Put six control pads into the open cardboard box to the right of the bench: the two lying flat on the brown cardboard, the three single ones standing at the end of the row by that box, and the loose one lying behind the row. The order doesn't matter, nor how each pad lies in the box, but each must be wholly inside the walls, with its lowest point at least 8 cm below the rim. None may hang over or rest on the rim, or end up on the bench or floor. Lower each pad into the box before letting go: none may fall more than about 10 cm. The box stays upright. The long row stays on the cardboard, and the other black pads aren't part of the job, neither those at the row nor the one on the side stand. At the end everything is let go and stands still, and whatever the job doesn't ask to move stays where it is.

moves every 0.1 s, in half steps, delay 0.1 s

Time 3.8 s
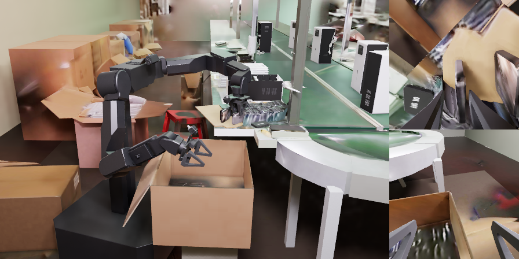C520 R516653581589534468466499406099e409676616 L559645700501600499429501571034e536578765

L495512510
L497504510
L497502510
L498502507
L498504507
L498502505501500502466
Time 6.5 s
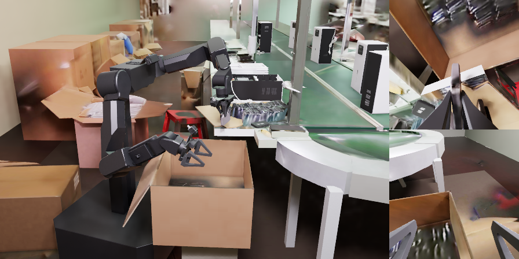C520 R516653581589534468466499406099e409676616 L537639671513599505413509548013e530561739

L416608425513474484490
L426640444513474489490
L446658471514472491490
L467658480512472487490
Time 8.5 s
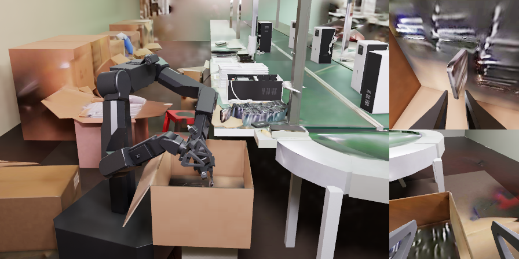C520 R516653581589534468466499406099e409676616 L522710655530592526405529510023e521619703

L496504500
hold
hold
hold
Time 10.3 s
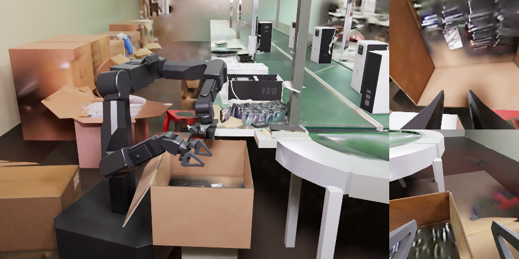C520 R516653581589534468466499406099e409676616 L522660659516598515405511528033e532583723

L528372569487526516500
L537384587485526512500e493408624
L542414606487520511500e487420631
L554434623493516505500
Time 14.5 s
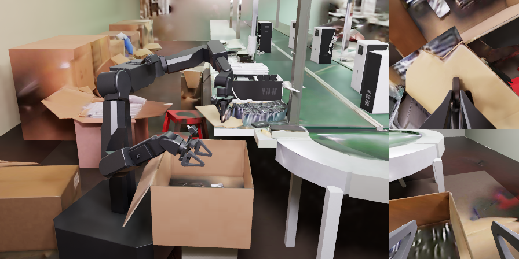C520 R516653581589534468466499406099e409676616 L539647704501600500415501553011e531567773

L500500500500500500489
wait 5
L500498500
L504488499
L505478496
L510454492
L514434491
L505420462497500493490
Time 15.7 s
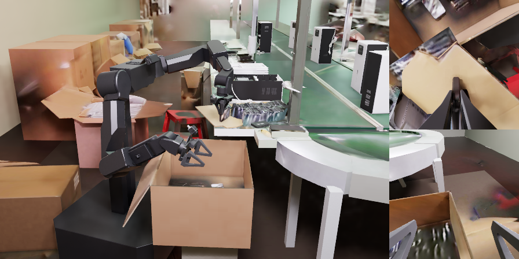C520 R516653581589534468466499406099e409676616 L538644705497600501415497553011e531566772

L487422437497500493490
L459450402501498491490
L446468384504492488490
L428494371508492486490
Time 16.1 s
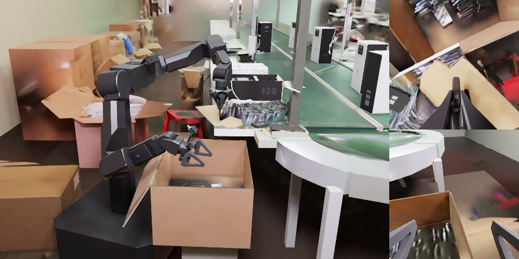C520 R516653581589534468466499406099e409676616 L534635691500600502411499547011e530559761

L423506369510488486490
L425536379511486485490e471486336
L435564388511482483490e465512334
L455602421515478484490
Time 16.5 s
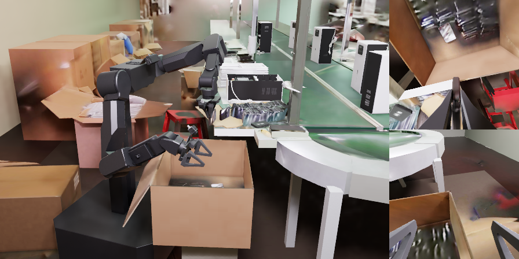C520 R516653581589534468466499406099e409676616 L520640666509599508406506535011e527557732

L467630442517476487490
L485648471517474487490
L496646482514476486490e499630430
L505644496512480487490e506644459
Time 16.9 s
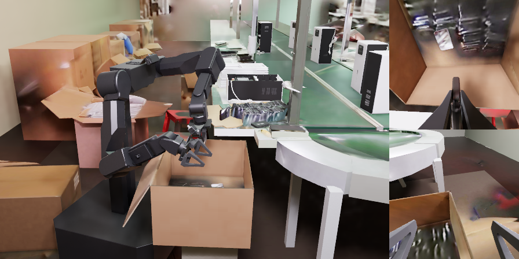C520 R516653581589534468466499406099e409676616 L514666656516596521403513518011e523573707

L494650496507478495490
L504628494506488493490
L507614491502496495490e488616490
L513592495500496496490e495610510
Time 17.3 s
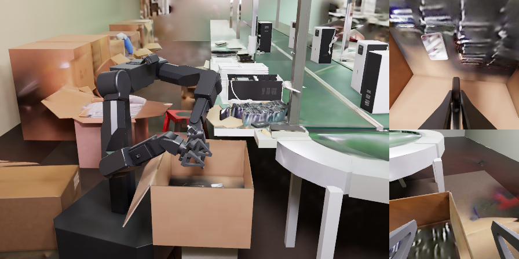C520 R516653581589534468466499406099e409676616 L513695656519594527402517510011e522599700

L498584501500490504490
L517550500499492498490
L525528497500496496490e498540511
L522512496e503532518
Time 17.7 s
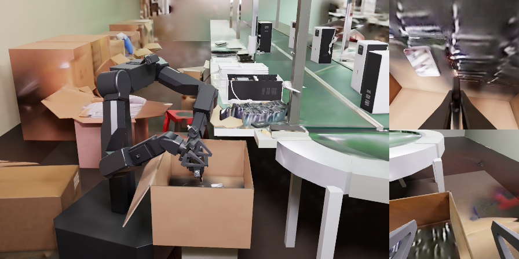C520 R516653581589534468466499406099e409676616 L512710656519594528402517509011e520615701

L497512499498494505490
L514500503
L522492500499496496490
L520492501499496496514
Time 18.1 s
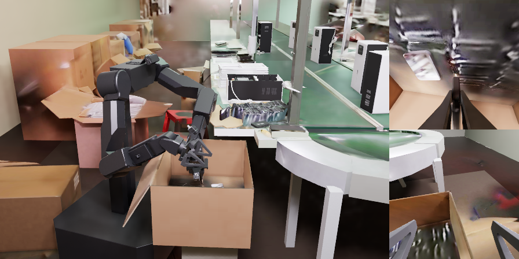C520 R516653581589534468466499406099e409676616 L511712655518594528402516509011e520620702

L517492500499496498513
L517492500499498498511
L516492498
L509496501
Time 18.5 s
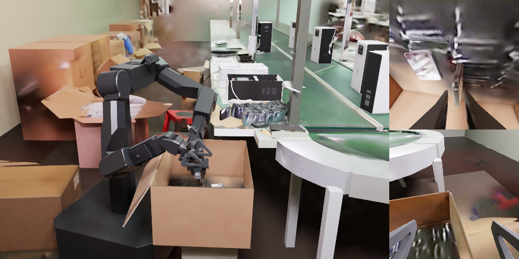C520 R516653581589534468466499406099e409676616 L512712655518594528402516508022e520620703

L508494499
L506494500
L506494498
L504496499
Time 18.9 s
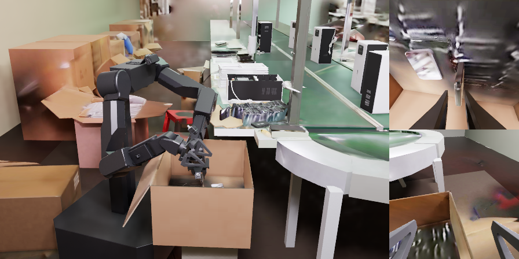C520 R516653581589534468466499406099e409676616 L513712656518594528402516508022e520619703

hold
hold
hold
L500492500500500500511
L498486501500500500511
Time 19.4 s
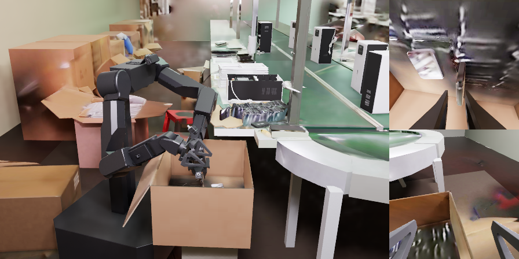C520 R516653581589534468466499406099e409676616 L513712655518594528402517508025e520618703

L500454500500500500507
L495426504
L492386501497506503500e534426528
L489366504496512506500
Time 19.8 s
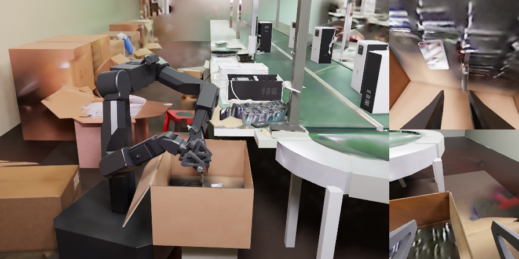C520 R516653581589534468466499406099e409676616 L515701656519594529402518506033e523611705

L487354505493522509500
L488352507491528510500
L491352510489530511500e519376551
L492354514488532513500e510374554
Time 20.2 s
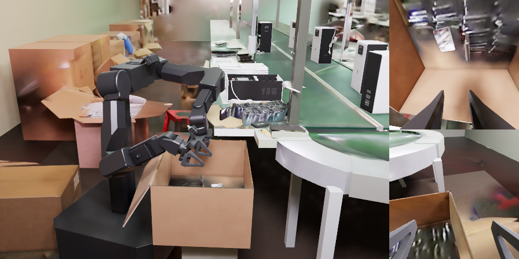C520 R516653581589534468466499406099e409676616 L515672657516596523402512519033e530592715

L509354531488536509500
L514366548488534513500
L529390579489532515500
L542402595488532513500e499424635
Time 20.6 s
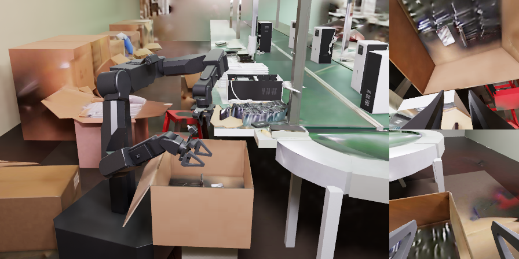C520 R516653581589534468466499406099e409676616 L517643665511599511410505542033e532571732

L552434617490528512500e491440642
L565456629493526505500
L559492636495520510500
L558508632497516510500
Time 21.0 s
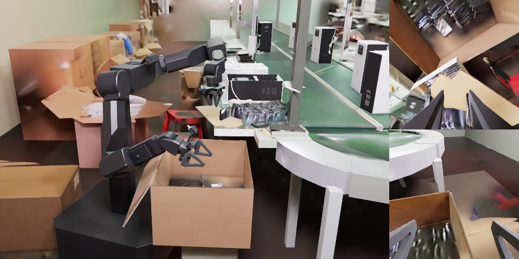C520 R516653581589534468466499406099e409676616 L528628688504600501422503562033e531561760

L553514619498508507500e478500596
L553518606e476494577
L550514592504496500500
L542514572
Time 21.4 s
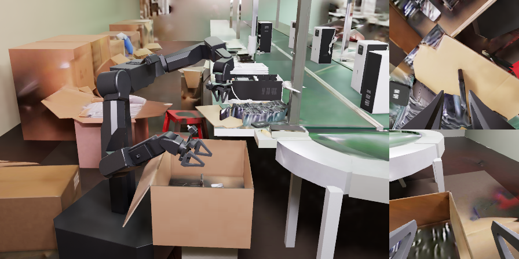C520 R516653581589534468466499406099e409676616 L538630711500600500427500568033e528563780

L526526546
L515530529e496500508
L500532513e500494494
L500522513507500502500
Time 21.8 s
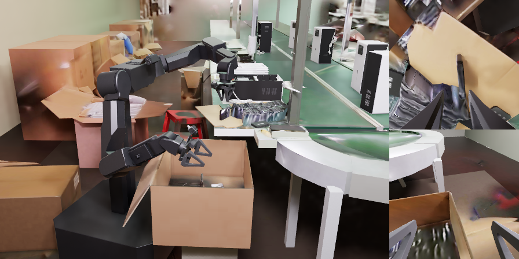C520 R516653581589534468466499406099e409676616 L543633719500600498426501567033e525564787

L501504502
hold
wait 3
L498512501502494499500
L498522505502488499500
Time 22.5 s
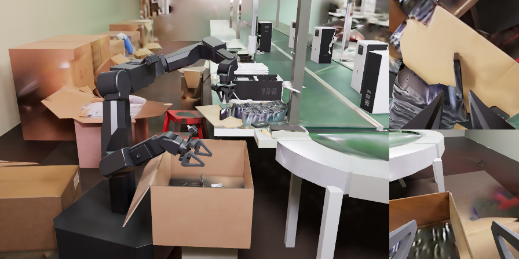C520 R516653581589534468466499406099e409676616 L544634720500600499424501566033e525564787

L493546509501488502500
L487566511501490504500
L482572513503494507500
L481562507503500507500
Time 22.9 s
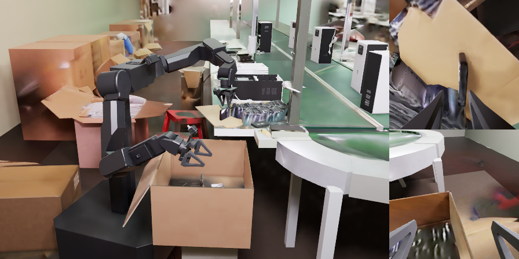C520 R516653581589534468466499406099e409676616 L545641720503600500419502559033e526566788

L486538503
L490524502
L492514501
L492512501
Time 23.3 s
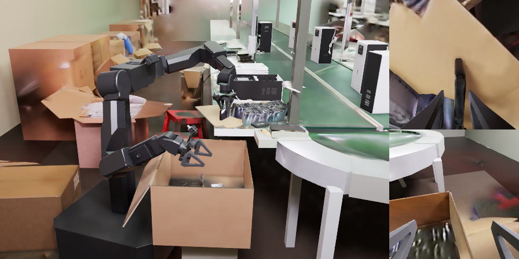C520 R516653581589534468466499406099e409676616 L544646721501600501419501559033e527570787

L492512501
L492512501
L492512501
L493508503
L496504501498500501466
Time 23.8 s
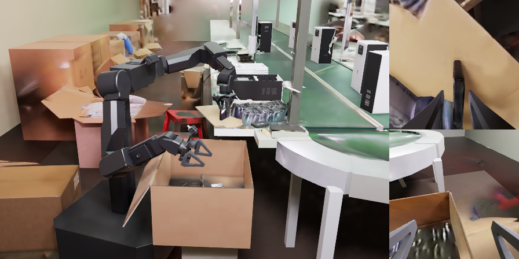C520 R516653581589534468466499406099e409676616 L544647721500600501419500559033e528571787

L496502501498500501466
L496502501501500502481
L498502501501500502488
L500502500500500500488
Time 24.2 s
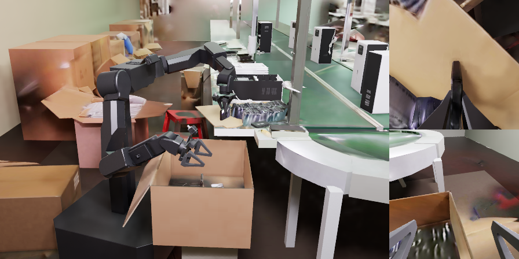C520 R516653581589534468466499406099e409676616 L543647721500600500419500559012e527571788

L500502500500500500488
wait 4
L500498500
L498494501
L499472496
L498452494
L485444461
L469442424500500494490
L443464389504502494490
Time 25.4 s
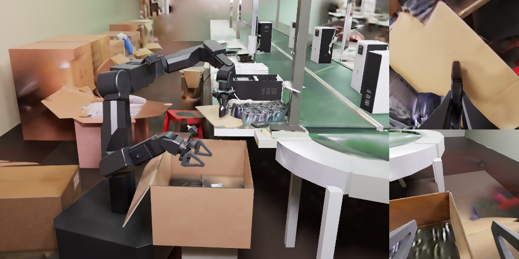C520 R516653581589534468466499406099e409676616 L541641717498600499417499555012e527567785

L431482374507498491490
L423490373510492492490
L421490374512490491490
L427496374513486489490e487454334
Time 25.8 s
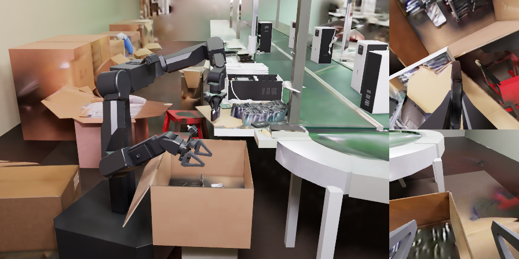C520 R516653581589534468466499406099e409676616 L528640693500600504411498546012e531561762

L428504371513484489490e473462326
L441532381514482486490
L449556387512476487490
L458592411514476491490
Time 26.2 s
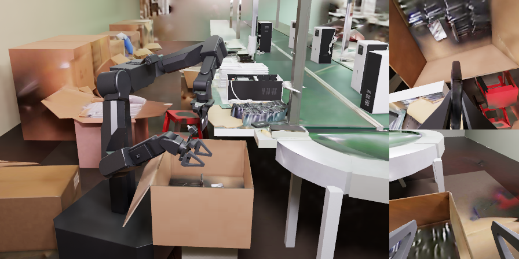C520 R516653581589534468466499406099e409676616 L513644669506599513405501532012e527559730

L463620429514476493490
L481636456512476493490
L494640472512478493490
L505640490511480494490e499634458
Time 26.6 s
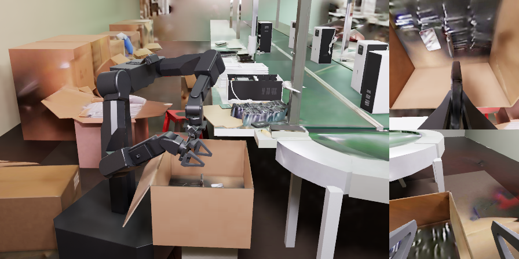C520 R516653581589534468466499406099e409676616 L505668658506597524401502515012e523576707

L507638491508482493490e502646476
L495630493505484502490
L507614489501494497490
L513588489500498494490e487592499
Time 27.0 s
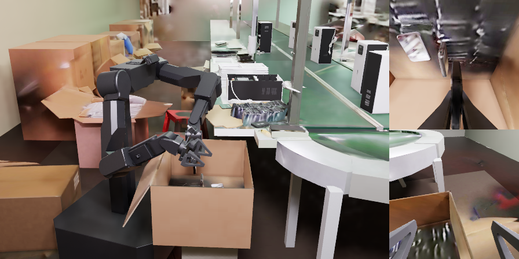C520 R516653581589534468466499406099e409676616 L504696658504596529400503506012e523602702

L514572491e492588512
L495556493498494505490
L516534498499494498490
L526510495498496494490
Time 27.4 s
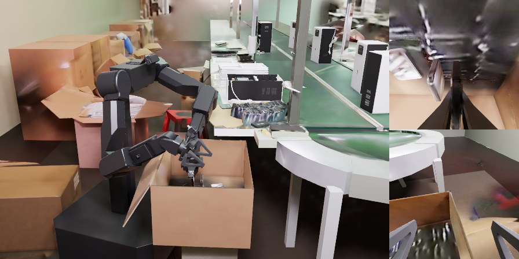C520 R516653581589534468466499406099e409676616 L502711657505595529400503507012e520617702

L523502493e503520514
L514500497e503518514
L504502499500494504490
L514496497500496500514
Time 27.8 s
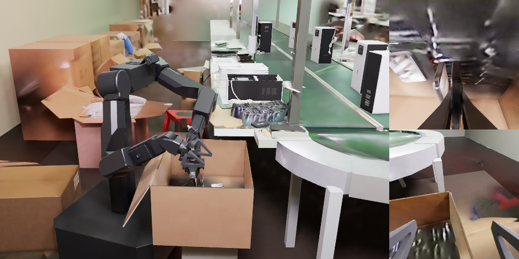C520 R516653581589534468466499406099e409676616 L504712656507596528400505508012e520620703

L518494496499496498512
L514494497499498496510
L507496497
L504496499
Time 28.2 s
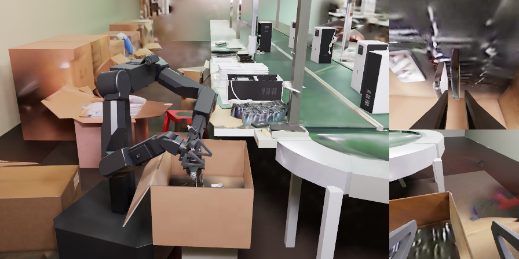C520 R516653581589534468466499406099e409676616 L505712656506596529400504506022e520620703

L504496499
L504498500
L504498499
hold
hold
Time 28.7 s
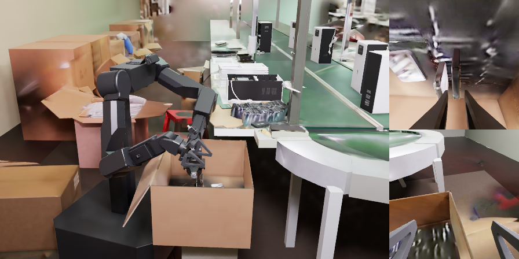C520 R516653581589534468466499406099e409676616 L505712656506596529400504506022e520620703

hold
L502490499500500500540
L502484499500502500540
L503452501500502500540
L496426506500502500540
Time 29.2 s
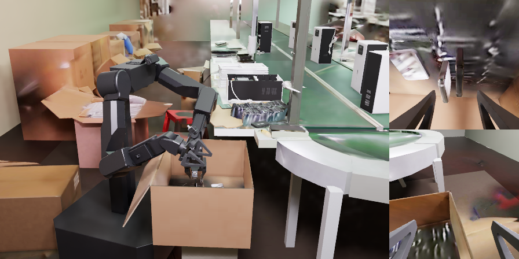C520 R516653581589534468466499406099e409676616 L506710656507596529400506505062e521617704

L493388505496500501532
L489366506497500503515
L489352506493498503500
L489352506489494500500
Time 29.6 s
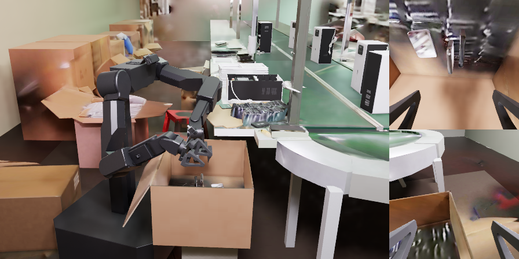C520 R516653581589534468466499406099e409676616 L508687657506596528400506501099e527603709

L495354515487490500500e518386542
L506356517485488501500e513382551
L544362526486488497500
L561378537485484501500
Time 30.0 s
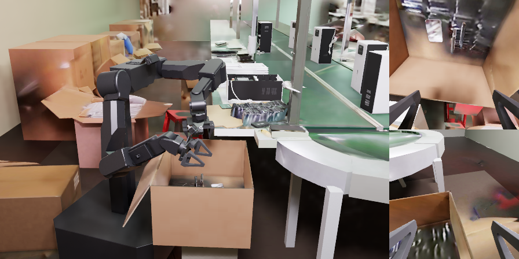C520 R516653581589534468466499406099e409676616 L510657660503598521401506490099e531582719

L591410549487480500500
L609428551487480499500e505436599
L623460554487476500500e501454589
L648476560489474493500
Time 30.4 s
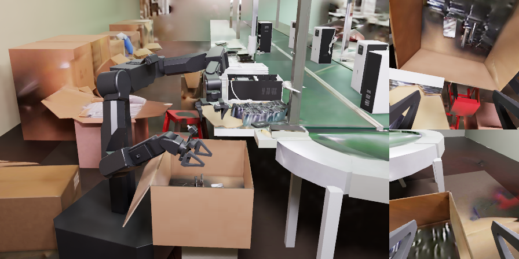C520 R516653581589534468466499406099e409676616 L527639668500599511402502479099e534570738

L648502564489474500500
L648512564491476499500
L642520560494478502500e502508529
L638524561495480504500e502506510
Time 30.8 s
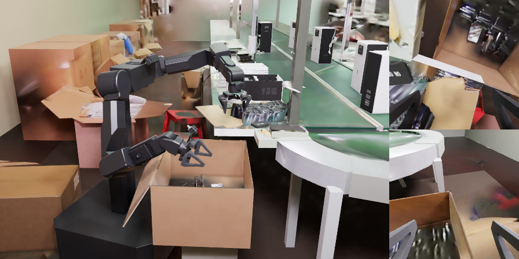C520 R516653581589534468466499406099e409676616 L555635678501600501406501467099e534568752

L635516563500484500500
L631508560501488497500
L606520548503490501500
L583540539503490503500
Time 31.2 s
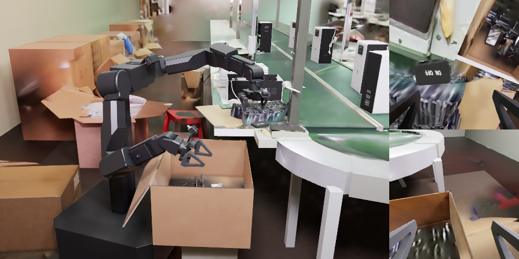C520 R516653581589534468466499406099e409676616 L580634689501600498407500462099e534569752

L549546516503494503500e505518456
L525542504e501510457
L509530501506500500500
L504520499
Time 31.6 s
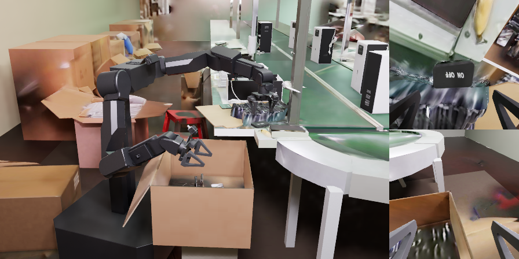C520 R516653581589534468466499406099e409676616 L589639694500600498409499459099e535572748

L499516496
L497516497
L494518496
L494518496
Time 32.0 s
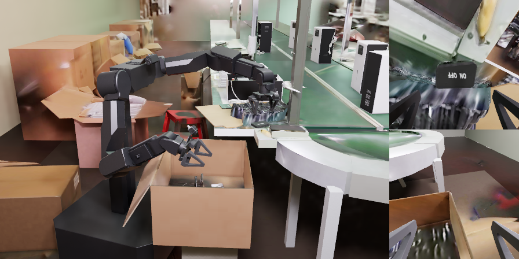C520 R516653581589534468466499406099e409676616 L590639694500600498409499458099e535572748

L494518496
L493516494
L494514496
L498508501
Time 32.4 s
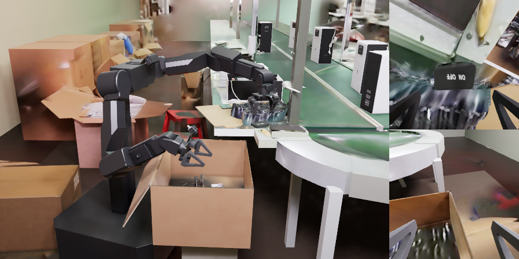C520 R516653581589534468466499406099e409676616 L590641693500600499409500459099e535573747

hold
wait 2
L503508497
L507516495
L508536493500494500500
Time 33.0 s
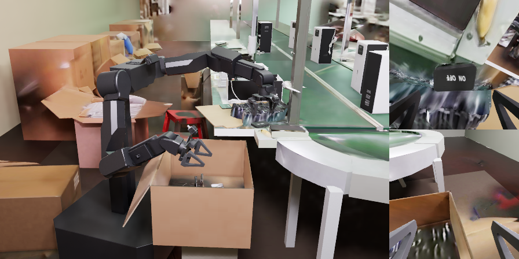C520 R516653581589534468466499406099e409676616 L590642693500600499409500459099e536574746

L508548493500490500500
L503546497503494501500
L502538499
L503518497
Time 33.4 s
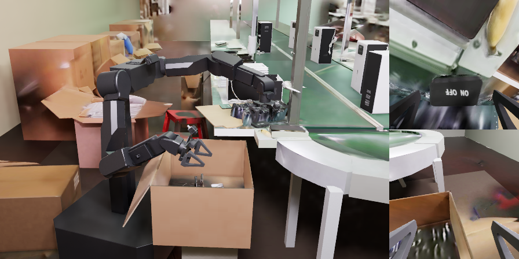C520 R516653581589534468466499406099e409676616 L591651692500600500411500455099e536579743

L502508499
hold
hold
hold
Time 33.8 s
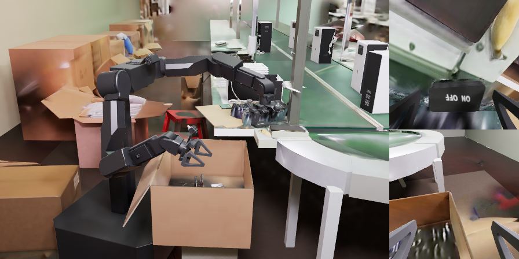C520 R516653581589534468466499406099e409676616 L591653692500600500411500455099e537580742

hold
L502504499
L502510499
L500520500
L498524501
L498518501
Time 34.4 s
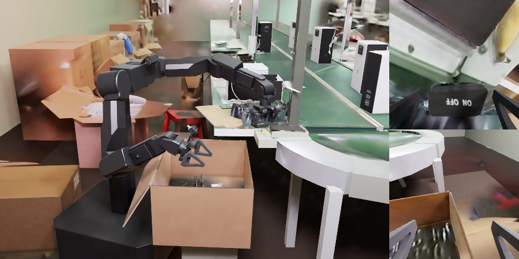C520 R516653581589534468466499406099e409676616 L591655692500600500411500455099e537581742

L500510500
hold
hold
L500500500498500501470
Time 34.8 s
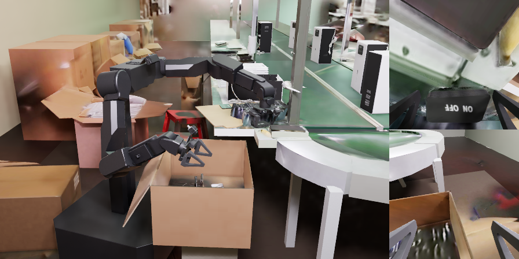C520 R516653581589534468466499406099e409676616 L591657692500600500411500455099e537583741

L500500500498500501470
L501500502498500501483
L501500502498500501487
L501500502500498500487
